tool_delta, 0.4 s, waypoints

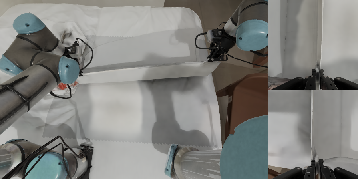R 359 552 406, -1 100 1, -7 -1 100, 9. L -289 600 360, 14 99 1, 7 0 -100, 9. Camera 757, -2 91 41, 100 2 0

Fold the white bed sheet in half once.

R501592433500500500491 L510421432501499496491
